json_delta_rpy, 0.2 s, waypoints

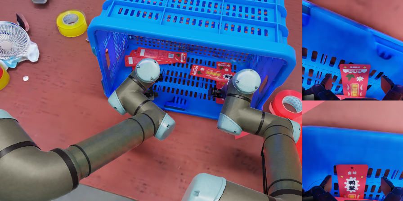R 868 -255 64, 42 5 -91, -11 99 0, 88. L 857 85 66, 46 20 -87, -41 91 -1, 88. Camera 218 -114 965, 52 13 -84, 25 -97 0

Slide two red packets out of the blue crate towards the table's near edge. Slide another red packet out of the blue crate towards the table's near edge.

{"right": {"position": {"x": 18.2, "y": -1.9, "z": -10.4}, "rotation": {"roll": 0.0, "pitch": 0.1, "yaw": 0.1}}, "left": {"position": {"x": 16.8, "y": 7.3, "z": -9.9}, "rotation": {"roll": 0.0, "pitch": 0.0, "yaw": 0.1}}}
